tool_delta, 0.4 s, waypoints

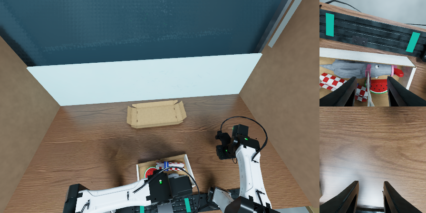R 318 724 270, -4 97 23, 99 1 11, 29. L -3 692 69, 2 100 -1, -95 2 -30, 38. Camera 872, -2 76 65, 100 2 0

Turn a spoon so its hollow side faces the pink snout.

R500502500500501499499 L490506516496499501501
